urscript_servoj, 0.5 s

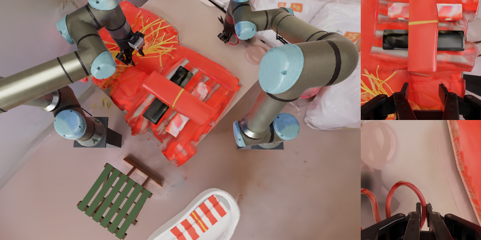R joints 98 -77 113 -128 -91 -28, 488 -247 84, 0 -1 -100, -60 80 0, 11. L joints 32 -107 117 -104 -99 -114, 278 176 261, -10 -15 -98, -83 56 0, 55. Camera -171 -15 1084, 22 0 -98, 1 -100 0
servoj([1.7148, -1.3355, 1.9807, -2.2273, -1.5829, -0.4844]) # right
rq_move(222) # right
servoj([0.5581, -1.8744, 2.0357, -1.8192, -1.7316, -1.9827]) # left
rq_move(94) # left

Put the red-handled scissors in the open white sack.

servoj([1.8035, -1.4806, 2.0365, -2.1398, -1.5828, -0.4991]) # right
rq_move(254) # right
